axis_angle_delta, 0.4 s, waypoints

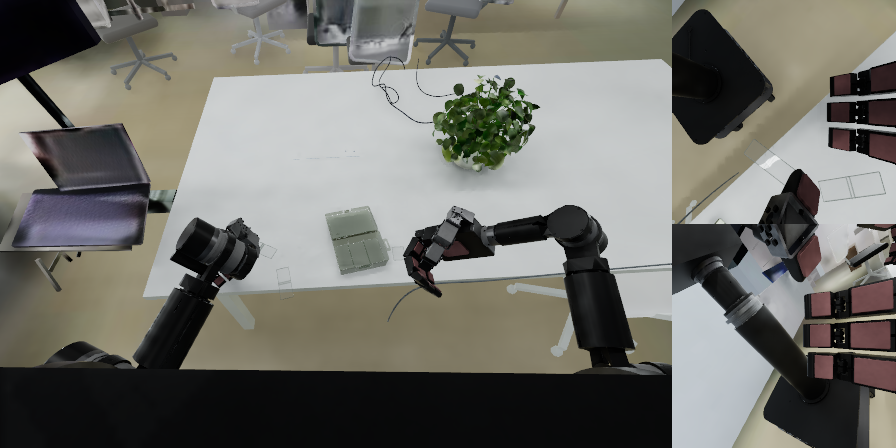R 439 -173 258, -6 99 13, -25 11 -96, 30, tips -24 93 159, -36 120 149, -40 142 127, -37 163 103. L 543 289 111, 71 -37 -60, 23 -68 69, 62, tips -25 -97 158, -21 -161 173, -27 -183 149, -27 -202 121. Base. Camera 110 -2 933, 57 3 -82, 2 -100 -2

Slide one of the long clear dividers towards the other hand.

right position: 0.0 0.0 0.0; gripper: 3.0; thumb: -0.1 0.0 0.0; index: 0.0 0.0 0.0; middle: 0.0 0.0 0.0; ring: 0.0 -0.1 -0.1
left position: 0.0 0.0 0.0; gripper: 6.2; thumb: 0.0 0.0 0.0; index: 0.0 0.0 0.0; middle: 0.0 0.0 0.0; ring: 0.0 -0.1 0.0
base: 2.0 -0.1 0.0
